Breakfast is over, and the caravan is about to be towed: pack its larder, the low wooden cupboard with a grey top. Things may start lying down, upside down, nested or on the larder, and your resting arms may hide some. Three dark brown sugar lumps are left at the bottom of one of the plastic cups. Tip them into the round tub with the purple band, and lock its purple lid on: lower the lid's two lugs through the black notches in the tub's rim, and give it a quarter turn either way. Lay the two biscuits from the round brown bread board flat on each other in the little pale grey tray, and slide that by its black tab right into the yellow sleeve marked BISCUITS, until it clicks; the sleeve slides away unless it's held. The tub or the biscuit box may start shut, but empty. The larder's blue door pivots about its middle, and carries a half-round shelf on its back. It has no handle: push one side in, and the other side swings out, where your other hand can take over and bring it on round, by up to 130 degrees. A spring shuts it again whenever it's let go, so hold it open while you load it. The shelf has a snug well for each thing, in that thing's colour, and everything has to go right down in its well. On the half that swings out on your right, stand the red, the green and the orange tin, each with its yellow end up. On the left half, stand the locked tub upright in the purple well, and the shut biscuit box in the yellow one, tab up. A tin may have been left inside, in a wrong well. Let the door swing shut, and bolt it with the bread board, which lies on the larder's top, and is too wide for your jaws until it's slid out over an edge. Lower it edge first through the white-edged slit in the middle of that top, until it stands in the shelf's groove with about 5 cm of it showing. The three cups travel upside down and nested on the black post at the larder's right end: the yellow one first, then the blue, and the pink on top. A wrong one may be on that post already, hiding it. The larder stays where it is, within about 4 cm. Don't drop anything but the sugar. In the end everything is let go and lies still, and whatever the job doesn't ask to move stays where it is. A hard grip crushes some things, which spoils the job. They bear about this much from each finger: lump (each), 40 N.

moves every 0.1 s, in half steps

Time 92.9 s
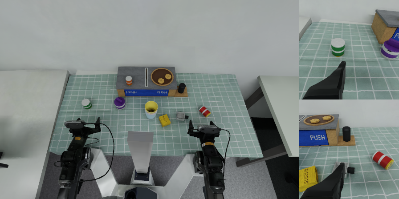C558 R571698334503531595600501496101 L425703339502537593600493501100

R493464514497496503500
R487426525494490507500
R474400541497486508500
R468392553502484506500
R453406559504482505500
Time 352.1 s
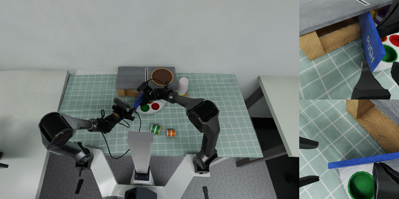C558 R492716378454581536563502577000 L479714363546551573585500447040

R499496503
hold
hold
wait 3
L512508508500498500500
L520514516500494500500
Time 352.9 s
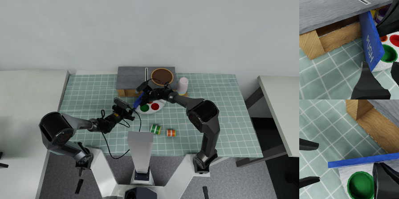C558 R492716379453581536564502577000 L479716363545552572585500447040

L526514519502494499500
L524508525504496498500
L519504524
L517504523
L516504522
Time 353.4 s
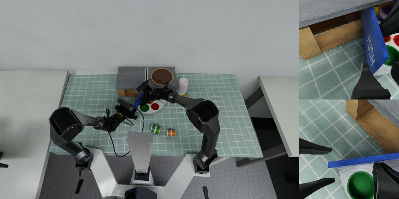C558 R492716379453581536564502577000 L482719366543553573586499450040

L515502520
L513502520
L511500521
L510498518
L508496514
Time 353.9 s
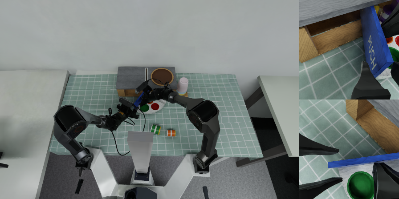C558 R492716379453581536564502577000 L484720368543553573586499449040

L507494512
L507494510
L507494510
L504494509
L503494507
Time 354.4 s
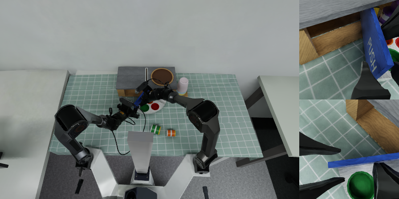C558 R492716379453581536564502577000 L484720368543553573586500449040

L502496506
hold
hold
L500500500500498500467
L500500500500498500467
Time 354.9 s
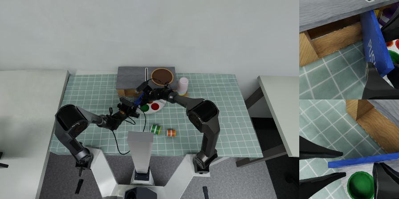C558 R492716379453581537564502577000 L485720369543552574586500449017

L500500500501500502481
hold
hold
hold
R507482495 L496502502500502500500
R511464491 L491502504500506500500
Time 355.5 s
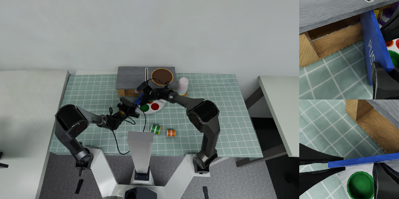C558 R492714379453580537564502577000 L484720369544551574586501449008

R523458482496504500500 L493502503
R530464470491508499500 L494502502
R553494445477516497500
R573524427465522495500
R565542433466516493500
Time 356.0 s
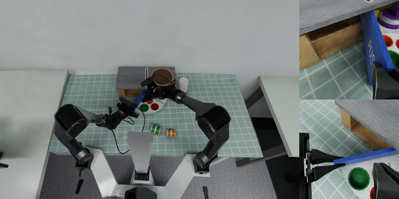C558 R497702376452577542572508569000 L484720370545551573585501447008

R568552440465520493514
R571554443461524495506
R570554446461526495500
R563552449462524497500
R557550450464522498505
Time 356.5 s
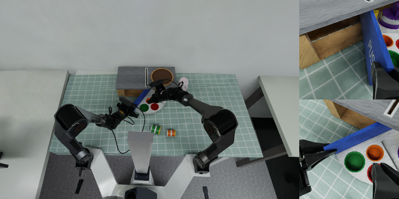C558 R508705372456581539582519554003 L484720370545551573585501447008

R555548450464522498506
R554548449464522498506
R556548448462524499500
R557550445461526499500
R556550443461526499500
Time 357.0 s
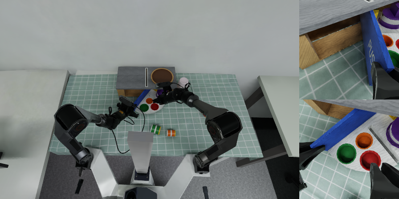C558 R517708370460585535589528535009 L484720370545551573585501447008

R555548441459526500505
R553548440459528500505
R552546439460528502505
R549544436460528502500
R548544434460526504500
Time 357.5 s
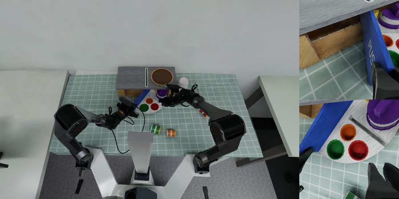C558 R525710367463587531593535512015 L484720370545551573585501447008

R545542433460526504500
R543540432460526504506
R540540431459528505506
R537538430459528505505
R535538429459528507500
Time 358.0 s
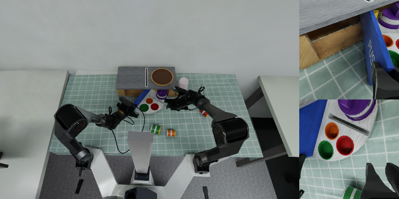C558 R534713362464590526590541484022 L484720370545551573585501447008

R531536426459526507500
R531534426460526508500
R529532425460526508506
R526532424460526508506
R522530423458526509505
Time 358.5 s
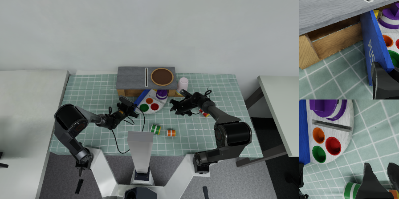C558 R540715357463590522581543460029 L484720370545551573585501447008

R519530422458528509500
R517528423459528511500
R516526421459526511500
R513526423460526513506
R510524422460526513506
